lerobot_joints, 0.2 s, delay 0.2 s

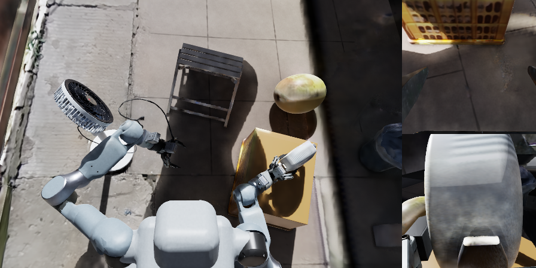R joints -89 68 28 123 23 -5 70, 361 -505 436, 54 -84 -9, -84 -54 -1, 77. L joints 10 -40 33 -99 -29 19 68, 386 11 400, -18 -73 -66, -97 24 0, 101. Camera 11 5 1749, 34 -6 -94, -2 -100 5
{"right_j1.pos": -88.5, "right_j2.pos": 68.1, "right_j3.pos": 28.4, "right_j4.pos": 123.1, "right_j5.pos": 23.3, "right_j6.pos": -4.9, "right_j7.pos": 70.0, "right_grip.pos": 76, "left_j1.pos": 9.8, "left_j2.pos": -40.2, "left_j3.pos": 32.8, "left_j4.pos": -98.6, "left_j5.pos": -28.9, "left_j6.pos": 19.1, "left_j7.pos": 67.6, "left_grip.pos": 99}

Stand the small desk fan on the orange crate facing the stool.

{"right_j1.pos": -88.7, "right_j2.pos": 69.3, "right_j3.pos": 28.5, "right_j4.pos": 121.8, "right_j5.pos": 21.9, "right_j6.pos": -3.8, "right_j7.pos": 68.6, "right_grip.pos": 36, "left_j1.pos": 9.8, "left_j2.pos": -40.2, "left_j3.pos": 32.8, "left_j4.pos": -98.6, "left_j5.pos": -28.9, "left_j6.pos": 19.1, "left_j7.pos": 67.6, "left_grip.pos": 100}
